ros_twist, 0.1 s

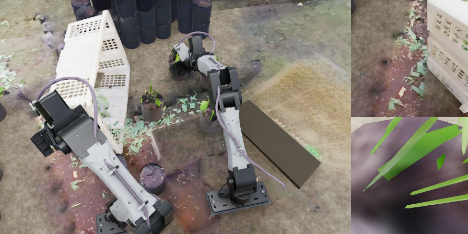R 640 -122 63, 61 34 -72, 47 -88 -2, 73. L 187 314 381, 59 38 -71, 55 -83 1, 94. Camera -304 95 1084, 55 -12 -83, -21 -98 0

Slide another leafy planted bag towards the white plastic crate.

right_twist: {linear: {x: -0.058, y: 0.118, z: 0.002}, angular: {x: 0.00, y: 0.03, z: -0.25}}
right_gripper: {position: 0.066}
left_twist: {linear: {x: 0.000, y: 0.000, z: 0.000}, angular: {x: 0.00, y: 0.00, z: 0.00}}
left_gripper: {position: 0.094}
